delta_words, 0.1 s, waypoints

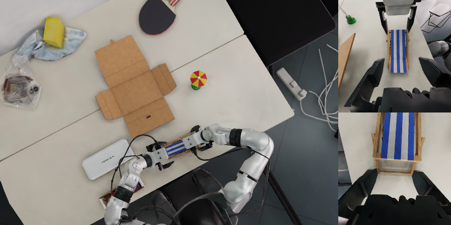R 110 1342 70, -31 94 -13, -38 0 93, 69. L -3 1300 19, 73 62 29, 38 -1 -92, 75. Camera 1354, 0 99 14, 100 0 0

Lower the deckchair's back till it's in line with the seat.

R left 1 down 2 near 3 tipaway 0 close 12 L right 36 down 4 away 19 tipaway 1 ccw 1 tipright 2 close 27
